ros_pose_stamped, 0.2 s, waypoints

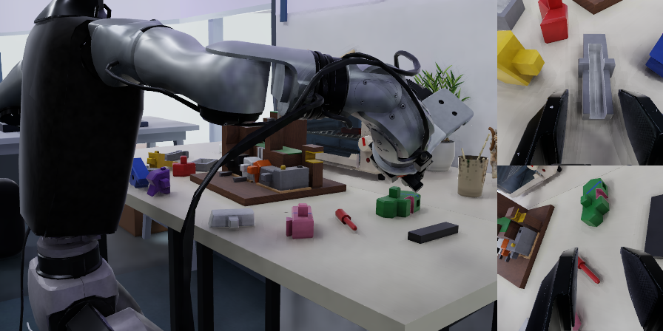R 306 -301 107, 72 56 -41, 24 -75 -62, 32. L 172 316 21, 63 -60 -49, -69 -72 0, 38. Camera -232 -733 236, 55 81 -19, 83 -56 0
right_pose: {position: {x: 0.3056, y: -0.3010, z: 0.1068}, orientation: {x: -0.839, y: 0.033, z: -0.415, w: 0.352}}
right_gripper: {position: 0.0318}
left_pose: {position: {x: 0.1721, y: 0.3162, z: 0.0211}, orientation: {x: 0.800, y: -0.322, z: 0.470, w: 0.189}}
left_gripper: {position: 0.0384}

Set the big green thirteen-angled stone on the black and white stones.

right_pose: {position: {x: 0.3056, y: -0.3010, z: 0.1068}, orientation: {x: -0.839, y: 0.032, z: -0.414, w: 0.352}}
right_gripper: {position: 0.0329}
left_pose: {position: {x: 0.1758, y: 0.3115, z: 0.0165}, orientation: {x: 0.798, y: -0.325, z: 0.469, w: 0.190}}
left_gripper: {position: 0.0375}
